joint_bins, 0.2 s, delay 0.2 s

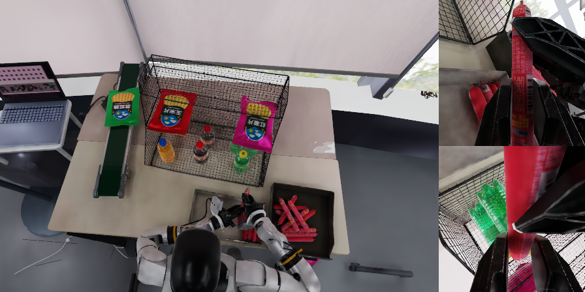R joints 10 -67 4 -42 -77 -8 26, 276 -140 113, 85 34 -40, -6 81 58, 16. L joints -34 25 -71 -18 -80 -13 22, 233 -127 94, 55 -83 -11, -49 -43 76, 15. Camera -10 -43 1113, 44 1 -90, 5 -100 1

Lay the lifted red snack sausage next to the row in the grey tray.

128 128 128 128 128 128 128 97 128 128 128 129 128 128 126 24
